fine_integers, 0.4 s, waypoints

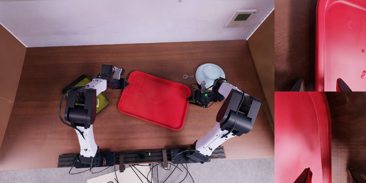R 308 -305 24, 12 55 -82, -31 -77 -56, 30. L 436 83 22, 26 -61 -74, -30 -78 54, 30. Camera 29 26 908, 37 -1 -93, -4 -100 0
30814,-30497,2370,-24972,4523,-302,3049,43581,8273,2232,24490,-2744,4654,3003

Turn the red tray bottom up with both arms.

30894,-30303,2182,-25049,4324,-324,1323,43476,8158,1761,24586,-2694,4591,1210
